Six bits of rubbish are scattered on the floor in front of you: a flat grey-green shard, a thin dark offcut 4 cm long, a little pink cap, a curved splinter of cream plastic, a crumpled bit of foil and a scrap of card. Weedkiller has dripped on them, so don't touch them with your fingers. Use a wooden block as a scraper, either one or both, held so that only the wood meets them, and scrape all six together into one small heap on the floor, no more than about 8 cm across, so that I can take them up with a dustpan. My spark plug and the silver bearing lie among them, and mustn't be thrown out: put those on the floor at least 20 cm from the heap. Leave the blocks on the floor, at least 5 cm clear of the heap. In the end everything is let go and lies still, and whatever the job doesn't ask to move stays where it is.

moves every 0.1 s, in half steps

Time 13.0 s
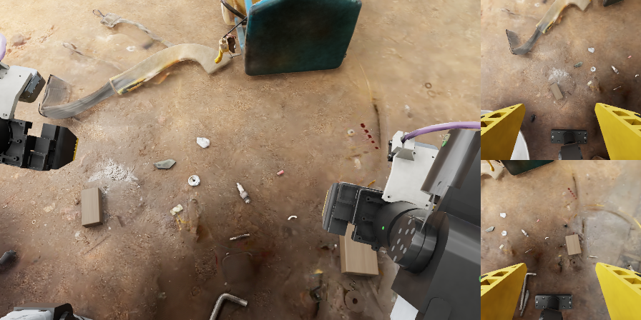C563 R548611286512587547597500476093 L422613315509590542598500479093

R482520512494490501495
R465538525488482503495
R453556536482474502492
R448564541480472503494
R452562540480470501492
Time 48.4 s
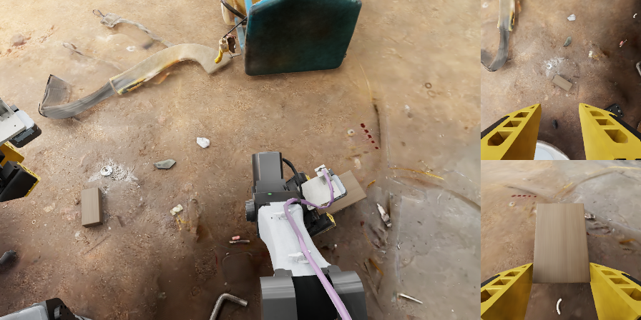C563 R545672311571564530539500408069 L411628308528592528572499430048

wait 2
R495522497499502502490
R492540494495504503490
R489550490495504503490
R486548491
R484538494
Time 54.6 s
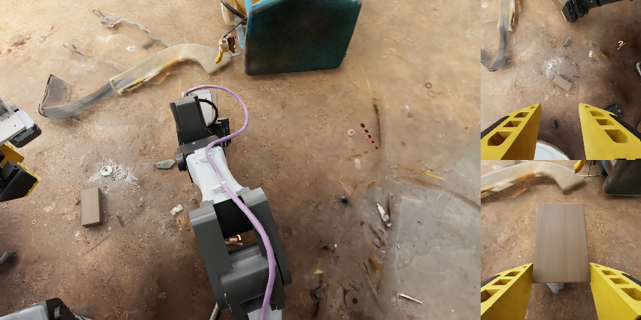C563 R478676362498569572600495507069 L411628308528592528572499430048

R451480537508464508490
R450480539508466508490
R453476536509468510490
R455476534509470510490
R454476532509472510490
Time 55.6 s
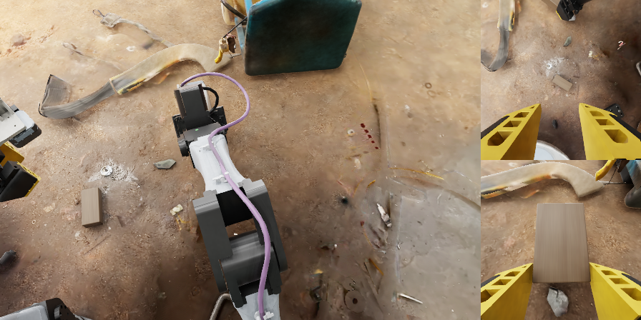C563 R474676369487571570597495522069 L411628308528592528572499430048

R467476516511482510490
R467476516511482510490
R465474517511482510490
R469474516511486510490
R475476516510488508490
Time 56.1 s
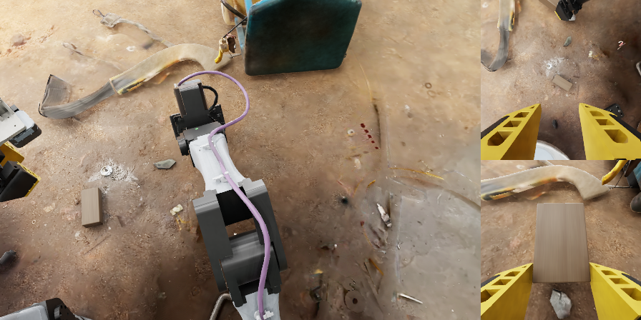C563 R472675369483570570596497527069 L411628308528592528572499430048

R482480512508492506490
R488488509505496505490
R495494503
hold
hold
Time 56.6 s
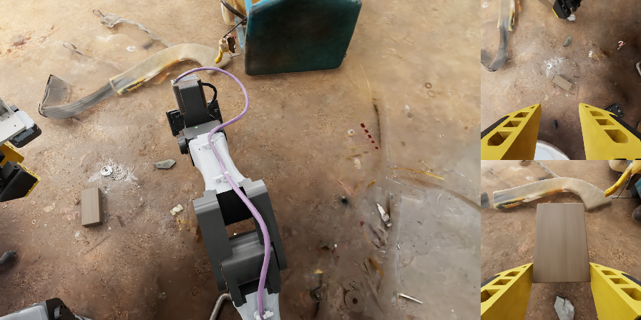C563 R470673371479567571595498530069 L411628308528592528572499430048

R501504498
R501504498
R501504498
R501504498
R501504498
R501504498
R501504498
R501504498
R502524493500502500490
R506542490500506500490
R509552486
R510556483498506500490
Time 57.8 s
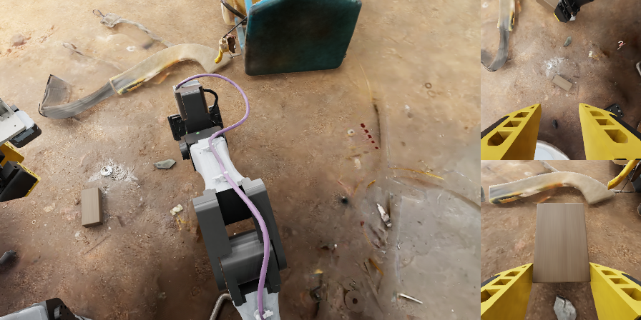C563 R470678369479567571595499530069 L411628308528592528572499430048

R511546487500506500490
R510534489502506500490
R509522486504506499490
R512526474
R519526458497504497490
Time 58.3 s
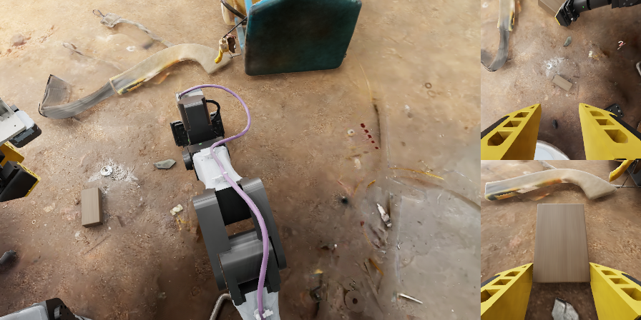C563 R471681369478562575596500529069 L411628308528592528572499430048

R525526442493504496490
R531526425488504493490
R534526410483504490490
R536528401481502490490
R537528396483502488490
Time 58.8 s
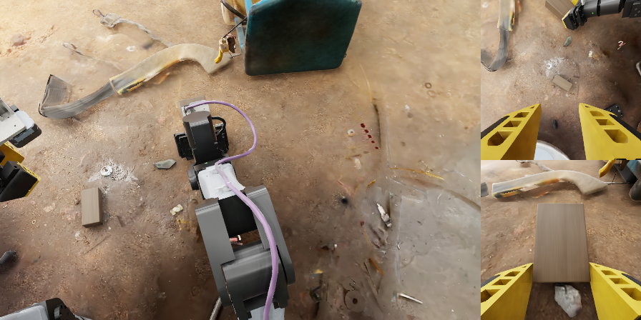C563 R474680361478560577596501527069 L411628308528592528572499430048

R536528393483500488490
R535528391485500487490
R533528391485498487490
R533528391485500487490
R534530393485502489490
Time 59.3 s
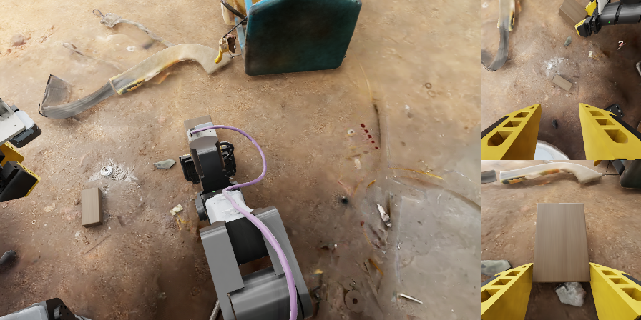C563 R479681345478560577596499528069 L411628308528592528572499430048

R533530391485502489490
R533530391485502489490
R535530391485504489490
R536530393486504491490
R536532393484504492490
